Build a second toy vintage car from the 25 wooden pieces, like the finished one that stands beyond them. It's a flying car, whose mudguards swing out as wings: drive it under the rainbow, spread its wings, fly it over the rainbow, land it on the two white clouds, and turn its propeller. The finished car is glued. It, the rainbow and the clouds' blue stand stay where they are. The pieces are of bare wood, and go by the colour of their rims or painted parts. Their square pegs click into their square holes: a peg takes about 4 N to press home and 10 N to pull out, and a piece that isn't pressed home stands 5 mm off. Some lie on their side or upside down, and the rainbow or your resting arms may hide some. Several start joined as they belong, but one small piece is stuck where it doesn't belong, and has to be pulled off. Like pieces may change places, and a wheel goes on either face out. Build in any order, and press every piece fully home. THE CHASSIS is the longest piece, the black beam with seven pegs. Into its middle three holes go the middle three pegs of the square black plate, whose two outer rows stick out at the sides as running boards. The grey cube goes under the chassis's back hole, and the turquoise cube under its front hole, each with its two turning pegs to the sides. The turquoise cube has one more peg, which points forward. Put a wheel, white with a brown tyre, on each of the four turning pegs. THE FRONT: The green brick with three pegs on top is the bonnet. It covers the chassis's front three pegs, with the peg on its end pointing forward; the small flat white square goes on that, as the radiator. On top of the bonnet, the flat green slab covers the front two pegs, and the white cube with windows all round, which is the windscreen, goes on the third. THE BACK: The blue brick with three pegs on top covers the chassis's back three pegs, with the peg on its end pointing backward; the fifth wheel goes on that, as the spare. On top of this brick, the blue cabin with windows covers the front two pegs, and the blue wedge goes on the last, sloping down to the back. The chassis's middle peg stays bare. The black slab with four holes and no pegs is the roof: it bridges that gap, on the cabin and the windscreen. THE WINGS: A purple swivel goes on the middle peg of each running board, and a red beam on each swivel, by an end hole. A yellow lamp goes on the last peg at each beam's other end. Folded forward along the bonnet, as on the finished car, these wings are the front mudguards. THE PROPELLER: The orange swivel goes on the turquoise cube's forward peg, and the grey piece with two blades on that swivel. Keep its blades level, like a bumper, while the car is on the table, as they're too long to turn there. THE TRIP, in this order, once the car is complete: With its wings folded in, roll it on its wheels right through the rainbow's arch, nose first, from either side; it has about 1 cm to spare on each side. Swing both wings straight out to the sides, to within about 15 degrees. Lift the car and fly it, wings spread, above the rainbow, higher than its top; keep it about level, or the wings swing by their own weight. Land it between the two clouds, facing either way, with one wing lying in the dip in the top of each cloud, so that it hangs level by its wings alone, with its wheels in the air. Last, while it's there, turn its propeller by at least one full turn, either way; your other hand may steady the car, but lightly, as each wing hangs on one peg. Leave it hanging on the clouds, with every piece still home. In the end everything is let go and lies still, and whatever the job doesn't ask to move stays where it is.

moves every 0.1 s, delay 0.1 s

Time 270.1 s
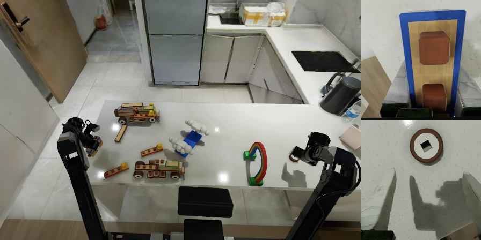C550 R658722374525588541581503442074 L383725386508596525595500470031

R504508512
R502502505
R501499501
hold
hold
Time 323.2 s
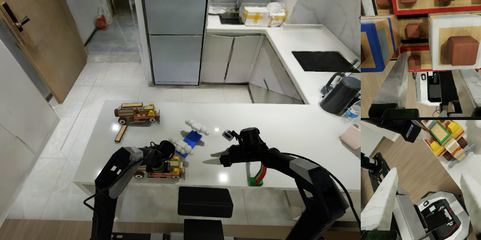C550 R529678347415550516546556569070 L476719350500597524600500500045

L500499500500500500509
L500500500500500500507
hold
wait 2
L500488496
L500475493
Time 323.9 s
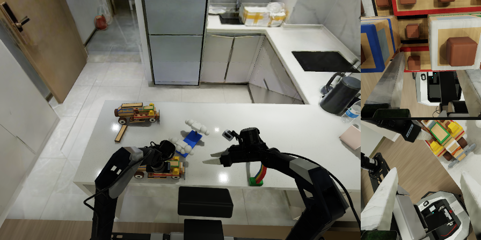C550 R529678347415550516546556569070 L476718350499597524600501500054

L496458500503501496500
L491448506506502493500
L474459523509502491500
L462474536512503490500
L452493543512501493500
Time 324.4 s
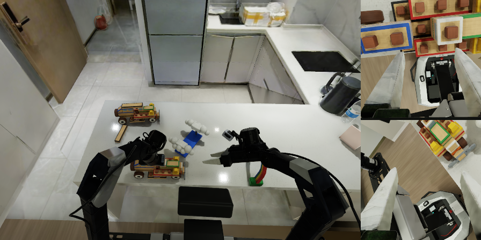C550 R529678347415550516546556569070 L470700355510594531599491494054

L450504542511500496500
L448513545511500498500
L446520547511501499500
L445527547511500501500
L445529547510500502500
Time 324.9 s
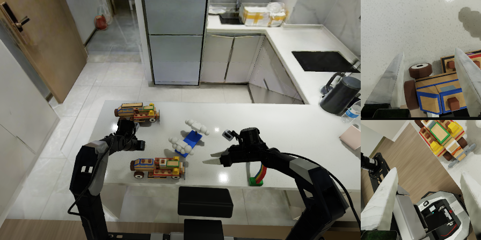C550 R529678347415550516546556569070 L447703378518585550598487486054

L447531546509500502500
L446531547509500502500
L448531546509500503500
L450531546509500504500
L458529539507500504500
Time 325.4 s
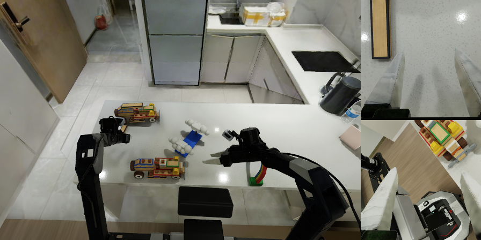C550 R529678347415550516546556569070 L423717402516576563598494482054

L463526534506500503500
L473519526505501502500
L479514520504500502500
L489507510
L496501504
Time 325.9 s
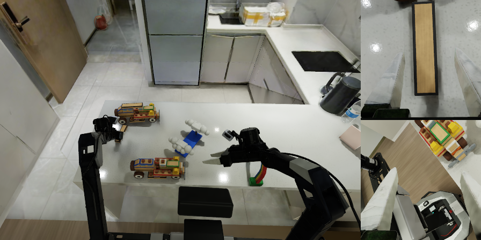C550 R529678347415550516546556569070 L409728415513572569598500481054

hold
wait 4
L501509507
L501519514
L502525514
L504526510
